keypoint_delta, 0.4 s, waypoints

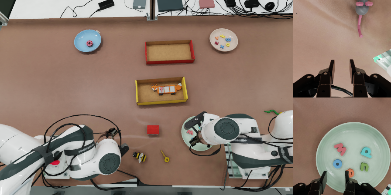R 253 841 61, 1 100 0, 85 -1 52, 38. L -244 838 78, -32 89 33, -72 0 -70, 30. Camera 938, -2 94 33, 100 2 0

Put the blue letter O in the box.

R502530498495500497502500501 L497512453496500498502499505
